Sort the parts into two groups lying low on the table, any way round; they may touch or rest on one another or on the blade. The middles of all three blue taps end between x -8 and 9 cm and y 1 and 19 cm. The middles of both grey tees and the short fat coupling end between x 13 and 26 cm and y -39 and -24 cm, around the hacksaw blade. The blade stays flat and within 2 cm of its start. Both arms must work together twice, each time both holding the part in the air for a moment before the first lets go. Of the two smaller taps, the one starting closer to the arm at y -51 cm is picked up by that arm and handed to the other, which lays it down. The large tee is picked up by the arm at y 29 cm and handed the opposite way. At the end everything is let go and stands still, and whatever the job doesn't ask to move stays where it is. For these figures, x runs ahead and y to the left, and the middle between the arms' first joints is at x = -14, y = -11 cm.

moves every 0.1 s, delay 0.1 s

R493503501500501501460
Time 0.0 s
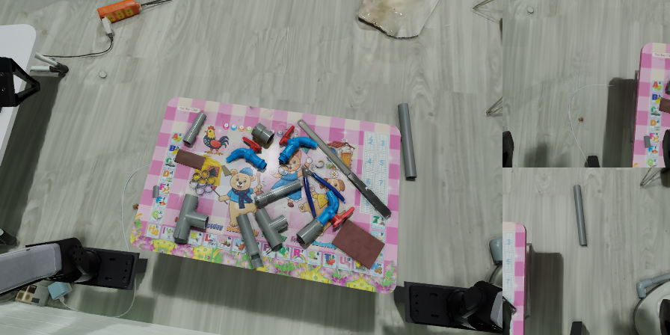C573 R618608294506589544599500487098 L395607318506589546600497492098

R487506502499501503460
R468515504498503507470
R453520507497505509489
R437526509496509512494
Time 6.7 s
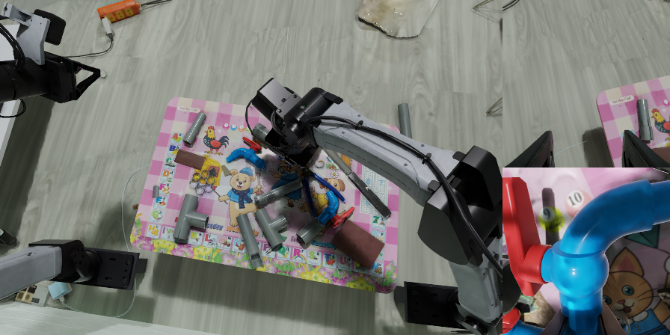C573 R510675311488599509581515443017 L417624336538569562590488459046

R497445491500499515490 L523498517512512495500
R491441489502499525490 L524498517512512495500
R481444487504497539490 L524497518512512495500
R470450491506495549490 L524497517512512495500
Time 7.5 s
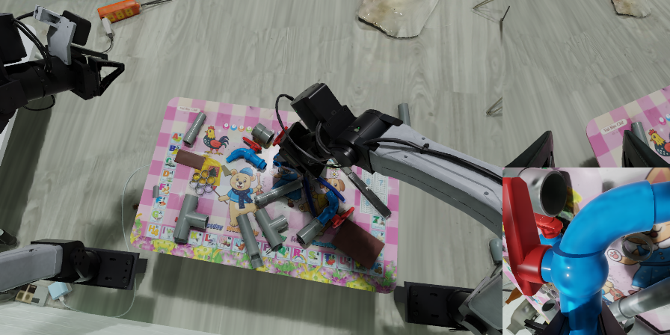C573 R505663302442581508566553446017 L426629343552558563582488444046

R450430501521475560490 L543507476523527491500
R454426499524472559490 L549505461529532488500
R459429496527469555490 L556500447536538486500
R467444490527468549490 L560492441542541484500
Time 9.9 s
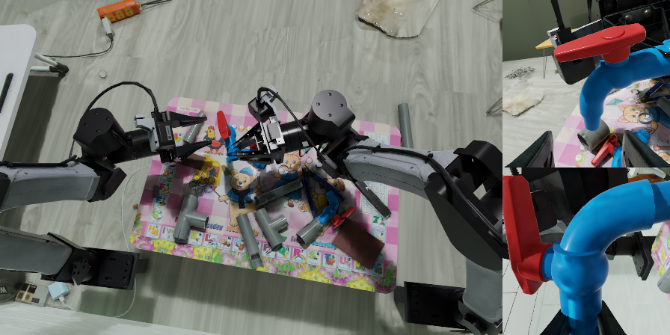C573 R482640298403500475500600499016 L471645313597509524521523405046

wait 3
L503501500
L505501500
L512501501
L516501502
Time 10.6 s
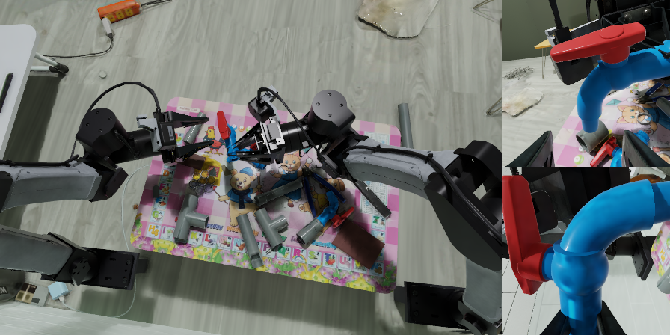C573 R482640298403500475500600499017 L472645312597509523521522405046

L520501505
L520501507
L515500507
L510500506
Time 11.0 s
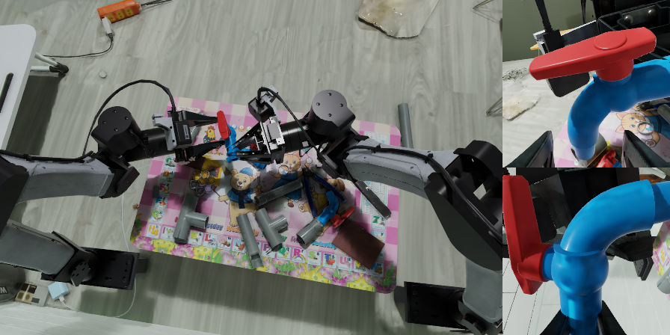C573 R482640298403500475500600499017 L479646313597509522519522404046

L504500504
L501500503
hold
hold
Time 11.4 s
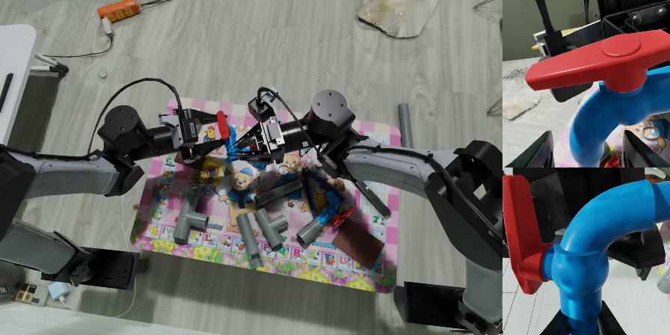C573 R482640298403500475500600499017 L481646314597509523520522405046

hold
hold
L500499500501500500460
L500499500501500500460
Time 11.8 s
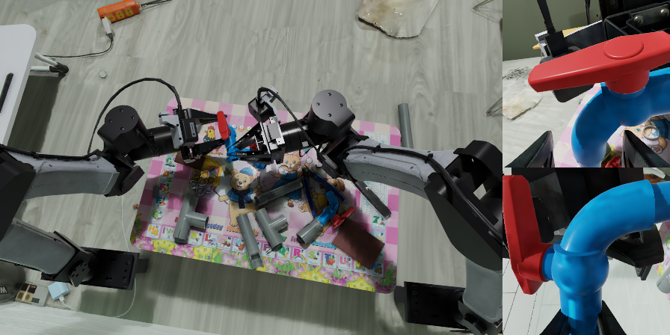C573 R482640298403500475501600499017 L480646314597509523521522405035

L500499500501500500476
L499499500502500500489
L499500500502500500489
L499500500502500500489
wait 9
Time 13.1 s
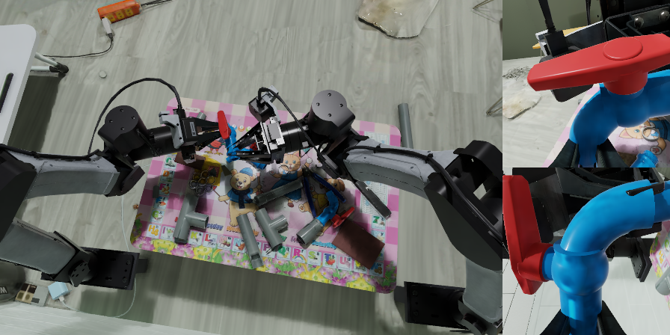C573 R482640299403501476501600500016 L481646314597509523521521405012

hold
R500500500499499500530
R500500500499499500530
R500500500500500500523
L500504499495500501490
R504500501 L500506499494500501490
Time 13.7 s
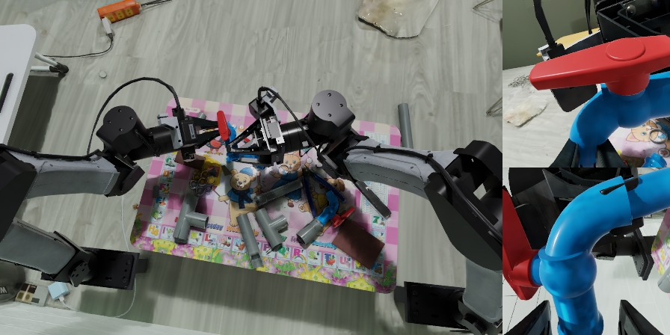C573 R482640299403501476501600497046 L481645314597507524521528406012

R508500502 L499506499494500501490
R518500504 L495506498494500501490
R527498507503500500500 L491506496494499502490
R531495503502502499500 L486508492491498507490
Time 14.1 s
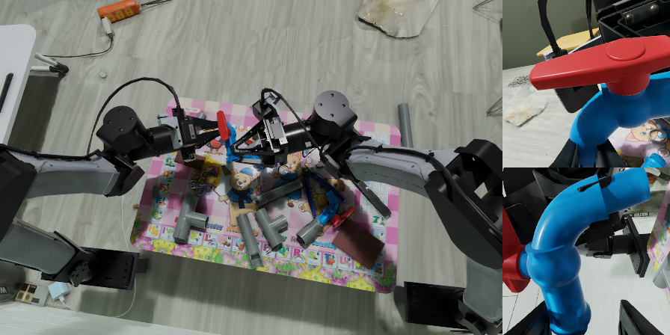C573 R485643299403502476504600494046 L480645314597507524521527406012

R531490497503503498500 L481508491489495511490
R523486484504505493500 L479508488488493520490
R515486477504506489500 L479516486486491529490
R509492473505507483500 L477530482483491540490
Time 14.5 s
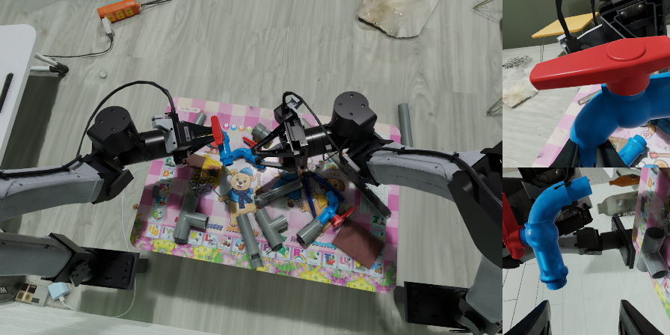C573 R495645298402508480510599489046 L476645311595519526522521405012

R506502473504509478500 L476537480482493547490
R504512469505507471500 L464537469483497552490
R506519468505506467500 L449536459484501555490
R510521469508503463500 L431530445485505556490
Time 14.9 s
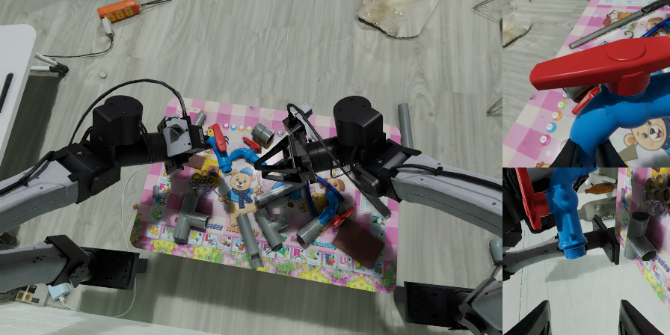C573 R497644289405528486529595489046 L470651307577557528521518404012

R511517471511500461500 L420523436486509555490
R512511472515496460500 L413517431487513554490
R516509471517493459500 L410513430488516553490
R520510469518489458500 L420514438489517546490
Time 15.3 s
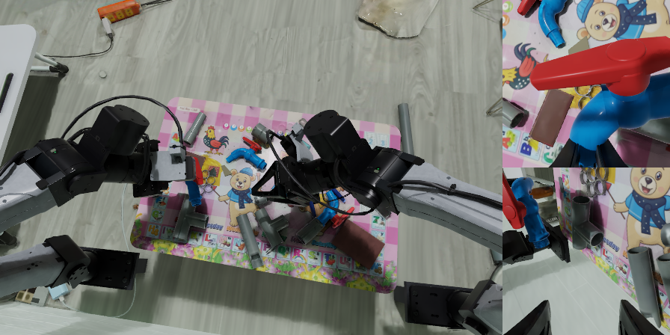C573 R497650279422561488562578495046 L452658292541590515506514401012

R523511469519485456500 L430514447490516540490
R525515470519481454500 L448519463493512528490
R527522471518478451500 L462525474495508520490
R531528473517477452500 L473529481496505513490
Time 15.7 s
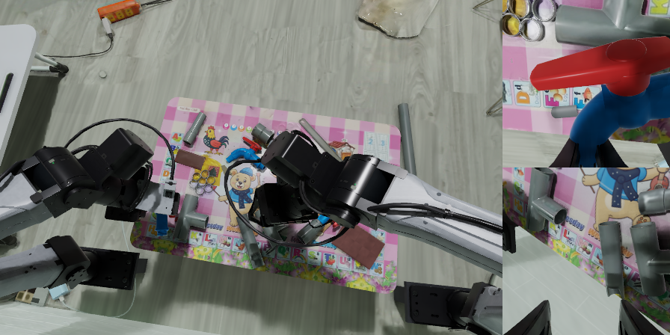C573 R497649269450586490584551518046 L437663280511599505489507401012

R534527475516477454500 L483526488497503508490
R532526483513480463500 L490518493498503505490
R529525490511484471500 L495512496499502503490
R524527498508489480500 L495506496499502502490
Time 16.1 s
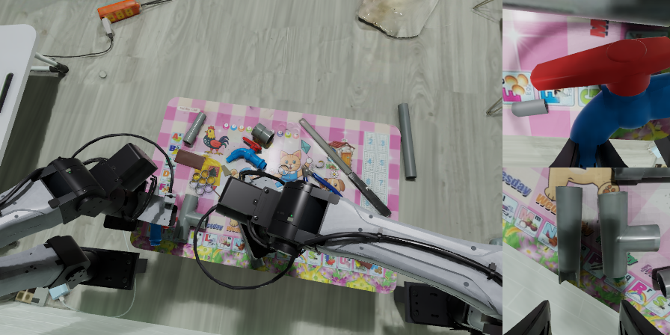C573 R499657260483598495591518538046 L432671276504600502487503401012

R517527502506493487500 L494503495498502503490
R513526502504495491500 L493502494498502503490
R509526501503495493500 L492502493497502504490
R504519502503496496500 L492501492497502504490
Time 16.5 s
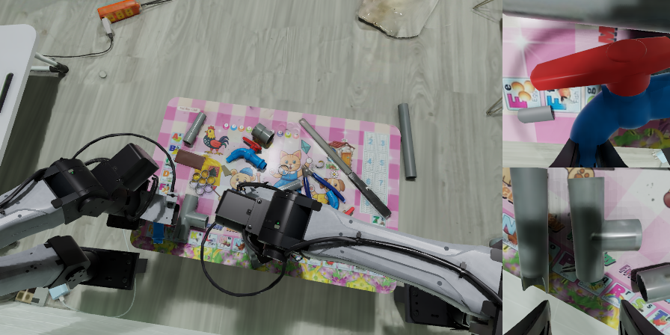C573 R504664260496600498590504544046 L433672277505600504487505401012

R503511502503496497500 L491502492497502504490
R503506502503496497500 L492501493498502504490
R503505502503496497500 L493501493498501503490
R504505501503496496500 L493501494498501503490
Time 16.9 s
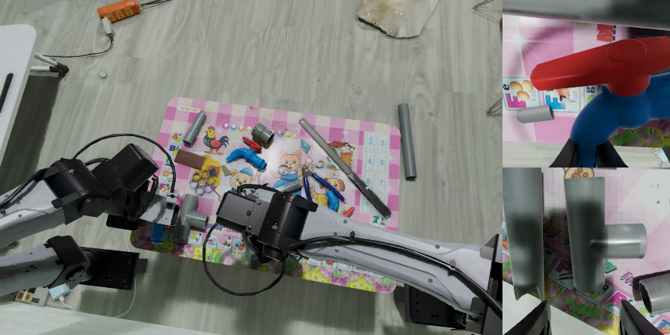C573 R504667260497600498590504544046 L432672277504600504486504401012

R505505501503496496500 L495500495498500502490
R504505500503497496500 L497500496
R504504499502497497500 L499499498
R503503499501498497500
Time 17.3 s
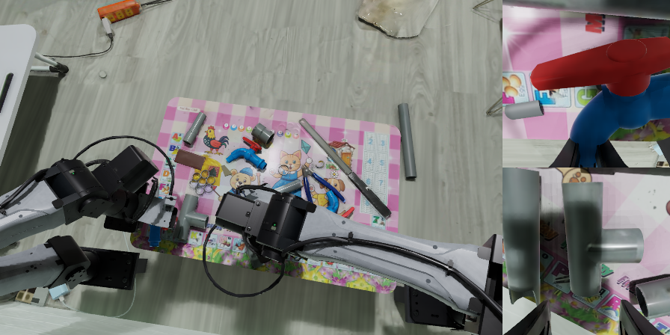C573 R504668260498600500589502546046 L431673276502600502485502401012

R503501499
R502500500
R502499499
R502498499
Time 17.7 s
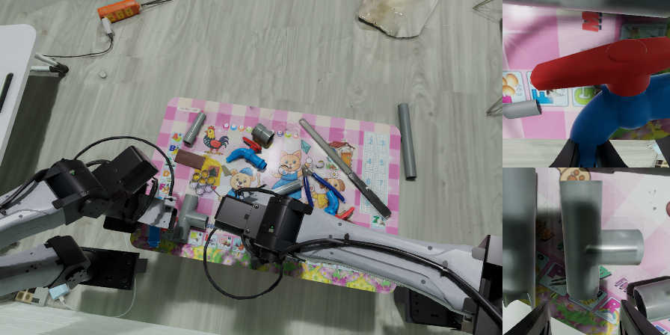C573 R504669260500600501588500548046 L431673275502600501485502401012

R501498499
R501498499
R501498499
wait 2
R499498500
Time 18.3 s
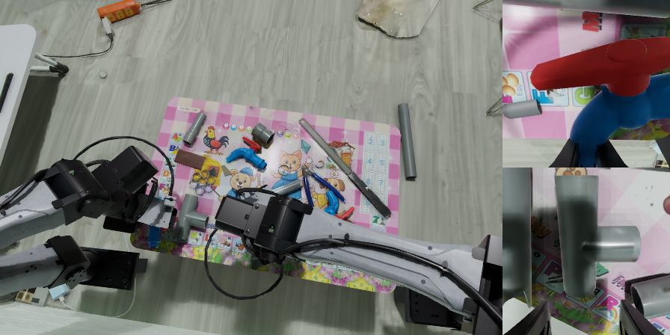C573 R505669260501600501588499548046 L431672275502600502485502401012

R498498500
R498498500
R498501500 L501502501
R497503500 L501504500
R497511500 L502510500
R496518500 L502516500
R496526500 L502518501
R497532500 L504519503
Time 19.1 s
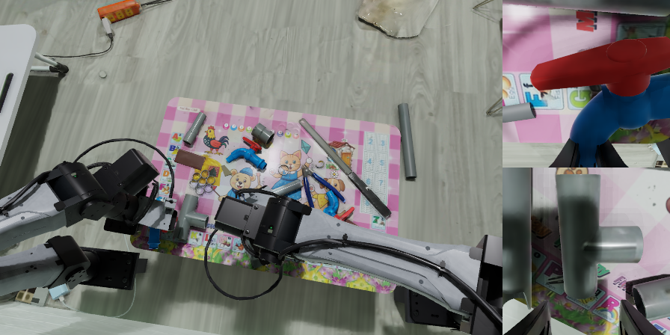C573 R505670260501600501588499548046 L430674274501600501484501401012

R497529500 L505514504
R495524501 L505511504
R494515502500501503500 L504507504
R495511501500501503500 L503506503
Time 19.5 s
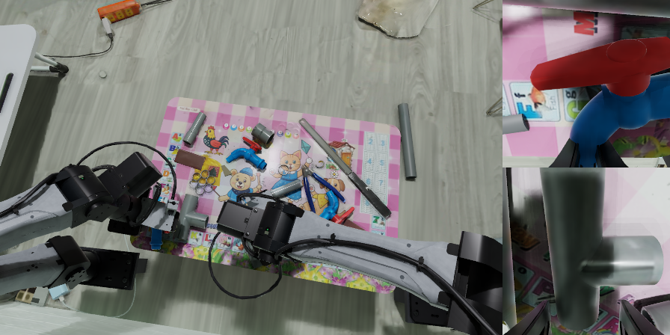C573 R505677259503600500588498548046 L431677275502600502484502401012

R496509501 L502506502500500500524
R498509500 L502506502500500500524
R499508500 L501505502500500500519
R499508500 L501503501
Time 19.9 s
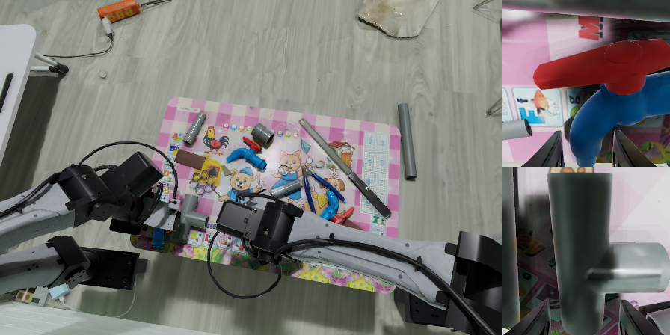C573 R505677260501600501588498548046 L431678275502600502484502401034

R499507500
R498504500
R499502500
hold
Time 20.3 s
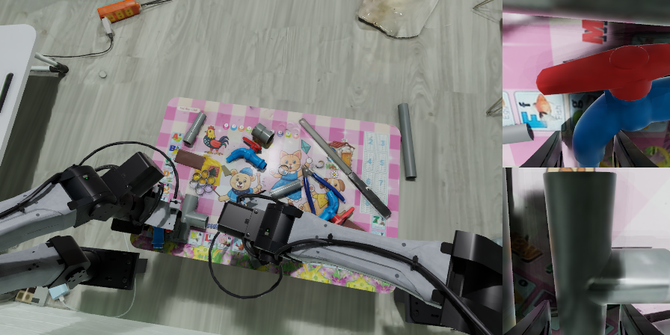C573 R504679260501600501588499548046 L432679275502600502484503401035

R500500500500501500460
R501500500499501500460
R501500499499501500474 L499495499
R501500499499501500474 L499491499
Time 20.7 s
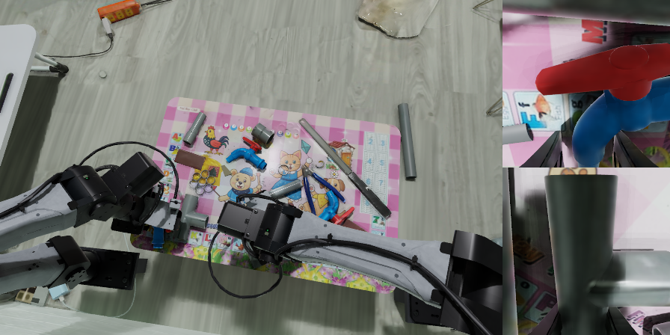C573 R504679260500600501588499548026 L432679275502600502484502401035

R501500499500500500474 L499476499
L499461500
R501497500 L503447500500494499500
R501495500 L505443498500489499500
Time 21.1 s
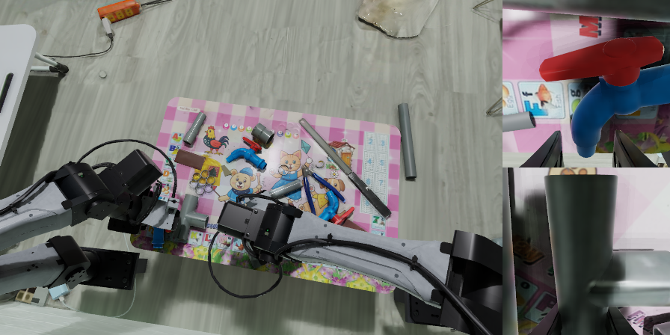C573 R504679260500600501588499548026 L432674276502600502485502401035

R501484500 L506454491498477500519
R501472500 L507465486496467501519
R504456501 L511476483496456501509
R506441503500499501490 L515482485496448501500
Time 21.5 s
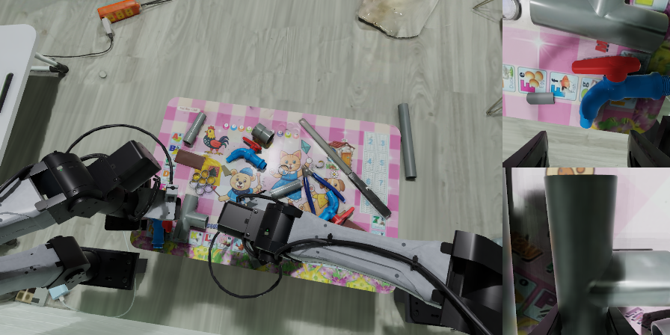C573 R505678259501600500588499548026 L436661275504600503504503400053

R521439512501495502490 L519486486496444500500
R536441519501491502490 L521487488497441500500
R558452532501487502490 L522486489498439499500
R574467538501483500490 L524485490498439498500
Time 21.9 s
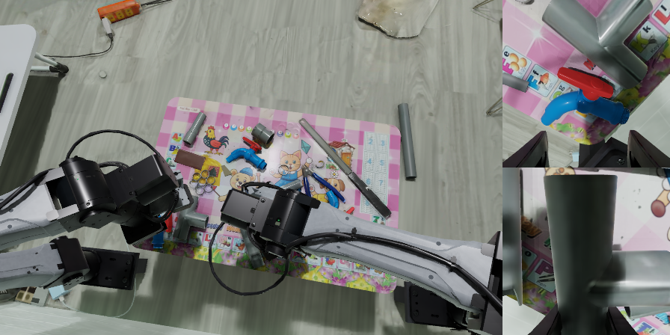C573 R509666263500600500587500550026 L442659270501600501551500414053

R583480539501479499490 L522488490499441498500
R580484539501475500490 L521490490499444499500
R576483540502473501490 L517498492499454499500
R572483542503471503490 L514505496499463499500
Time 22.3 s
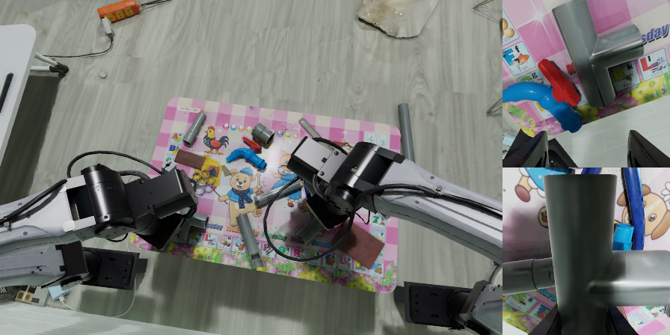C573 R536663277503600497581499559026 L449659266500600500587500451053

R571484542504470503490 L510514500500476498500
R570485541504470503490 L509521501501486497500
R559491536505472502490 L506523500500493498500
R549496531505474502490 L506520501500496498500
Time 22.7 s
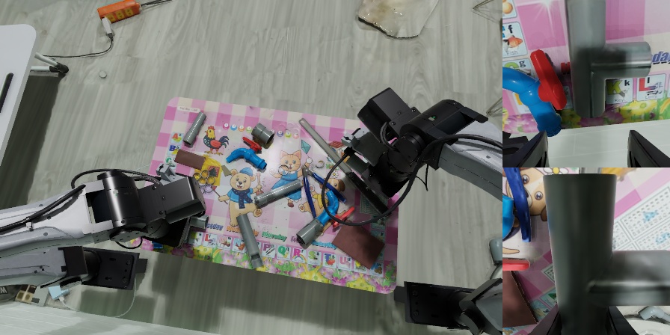C573 R561663290502600496570501572026 L450664265499600500596501474053

R530506520505478502490 L508511502501498497500
R516514515505483502490 L507506501501499497500
R506519510505487501490 L505502501
R502520510505491501490 L504501500
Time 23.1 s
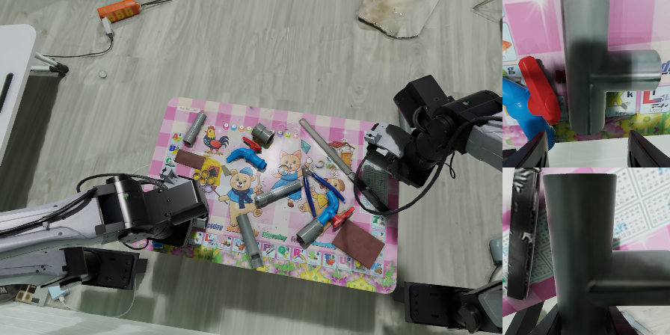C573 R571667295501600496558502582026 L451668265500600501597500476053

R500516511505494501490
R500510511505496500490
R500503511505497500490
R501499509504498500490
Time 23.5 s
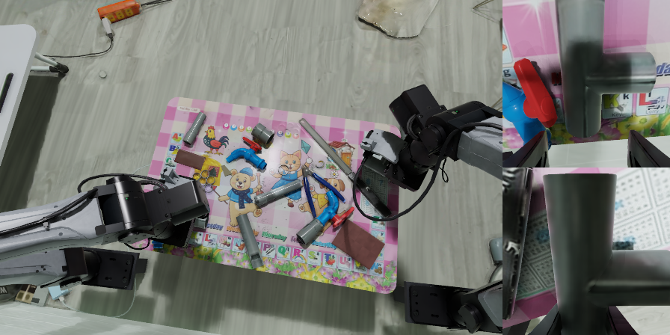C573 R571673295501600498554502584026 L452668265501600501597499476053

R502498507503498500490
R502498505502498500490
R502498505502498500490
R503498504502498499490
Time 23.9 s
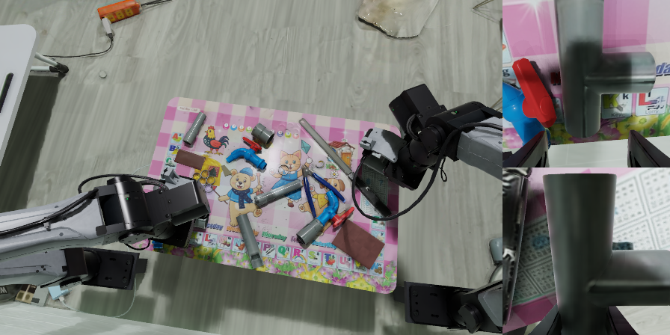C573 R571673296500600499554501584026 L452668265501600501597499476053

R503498504
R502498503
R501498503
R501498502
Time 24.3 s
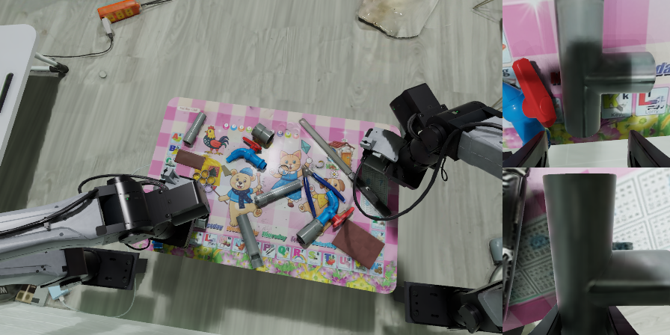C573 R571673296500600500553501585026 L452668265501600501597499476053

R501498502
R500498502
R500498502
R499498501
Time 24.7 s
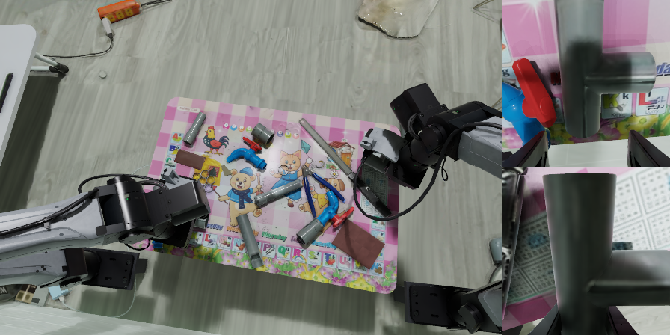C573 R571673297500600500552500585026 L452668265501600501597499476053

R499498501
R499498501
R499498501
R499498501
R499498501
R499500501 L500495502
R499502501 L500490503
R499507500 L502479515
R498512500 L505469526
R499515498 L508467538500500501500
R500517496 L506473542
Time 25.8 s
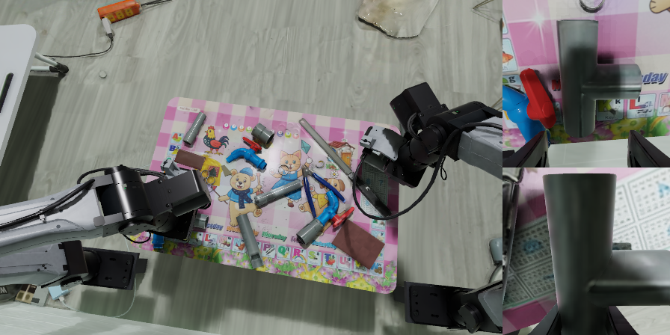C573 R571673298500600502552498585026 L454663270503600502598498478053

R501515494 L500492531498503504500
R501513494497500499490 L496506520498505504500
R501511494497500499490 L495515508498505503500
R501510494497500499490 L497520505499504501500
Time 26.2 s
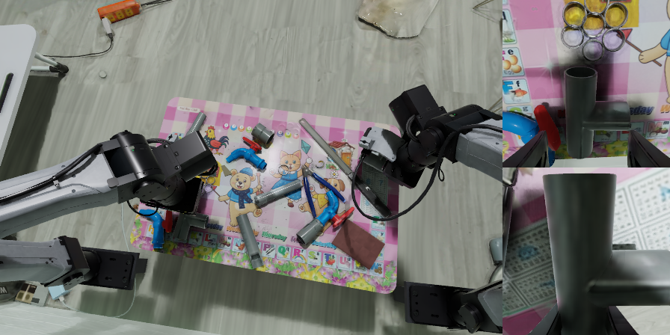C573 R571675298499600503552498585026 L456662280500600501598500479053

R501510493497500498518 L499519504500503500500
R501510493497500498518 L500516504
R501508494497500499515 L502508506
R501505496 L501504505
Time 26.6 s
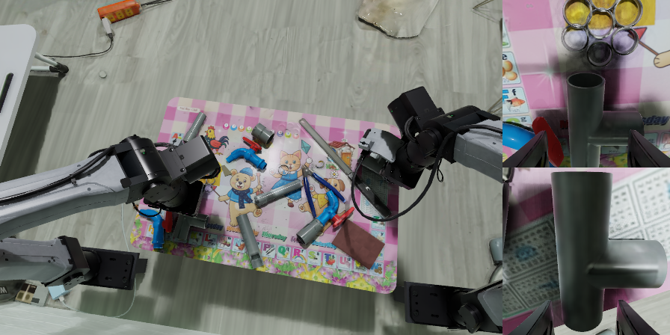C573 R571677298500600502552498585043 L455667279499600500598501478053

R500501498 L500502505
L499502504
R500492499 L498501504
R500485499 L498501503
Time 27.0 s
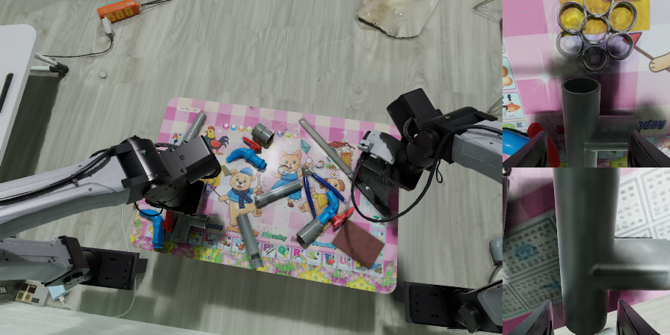C573 R572677297501600501552499585043 L456668280500600500597500478053

R500466499 L498501502
R499448499 L499501501
R499434501
R501428497
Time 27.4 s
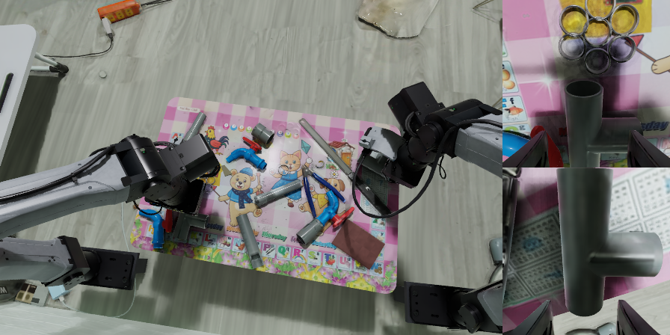C573 R571672298501600500552500585043 L456668281500600500597500476053

R503440492
R504454488
R504471486497500499500
R504479488
